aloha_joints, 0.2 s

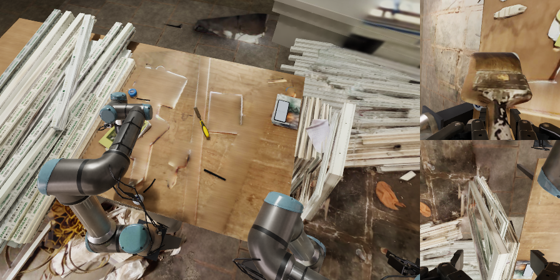R joints -16 -125 103 -59 -63 -108, 197 -595 522, 48 1 -88, -1 100 0, 88. L joints 105 -66 92 -79 -86 97, 392 611 222, -59 -9 -80, 80 9 -60, 35. Camera 60 33 1358, 41 11 -90, 27 -96 0
[1.836, -1.156, 1.601, -1.375, -1.506, 1.691, 0.39, -0.273, -2.183, 1.793, -1.029, -1.091, -1.892, 1.00]

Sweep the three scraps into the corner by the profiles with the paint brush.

[1.500, -1.151, 1.798, -1.531, -1.276, 1.291, 0.00, -0.273, -2.183, 1.793, -1.029, -1.091, -1.892, 1.00]
